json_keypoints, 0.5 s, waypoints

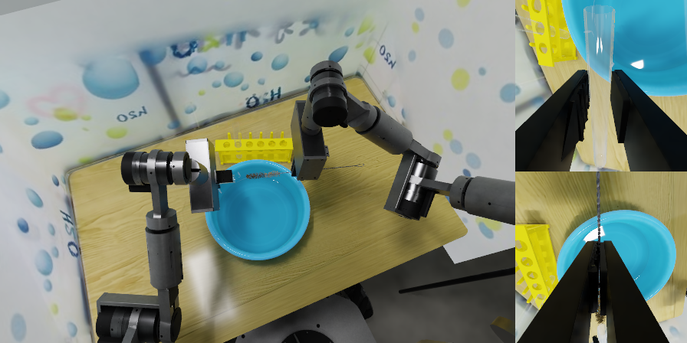R 421 -115 184, -8 8 -99, -93 35 10, 2. L 485 78 160, 29 -15 -95, -90 28 -32, 19. Camera 164 99 891, 38 -16 -91, -40 -92 0
{"right": {"points": [430.0, -125.4, 303.7, 430.8, -119.1, 183.3, 410.8, -111.5, 185.5]}, "left": {"points": [450.5, 96.0, 273.4, 467.3, 83.1, 153.7, 502.5, 72.1, 166.1]}}

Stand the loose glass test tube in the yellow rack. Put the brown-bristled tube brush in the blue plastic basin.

{"right": {"points": [436.9, -97.5, 305.9, 438.2, -90.1, 185.7, 419.6, -83.1, 187.6]}, "left": {"points": [450.1, 96.0, 273.9, 467.9, 82.6, 154.6, 500.6, 72.5, 166.1]}}
